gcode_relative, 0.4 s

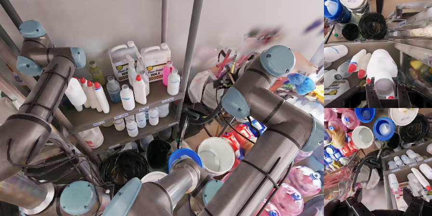R 371 -318 526, 48 1 -87, -2 100 0, 88. L 554 447 393, 19 7 -98, -35 94 0, 42. Camera -114 -35 1079, 57 -2 -82, -1 -100 2

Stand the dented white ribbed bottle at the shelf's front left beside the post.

T2 G91 G1 X0.2 Y-0.1 Z-89.7 A0.0 B0.0 C0.0 S2.1
